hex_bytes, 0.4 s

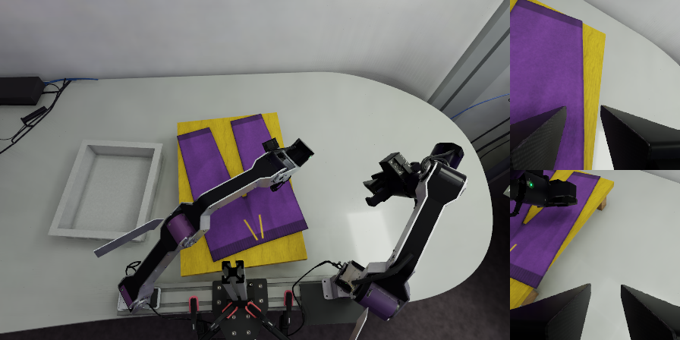R 309 733 351, -33 82 47, 80 -1 59, 31. L 78 847 495, 3 72 69, 90 -31 29, 36. Camera 1004, 1 89 46, 100 -1 0

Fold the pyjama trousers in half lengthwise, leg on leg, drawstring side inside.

800800800800800800A5A7FB80E81081D7F17FF972
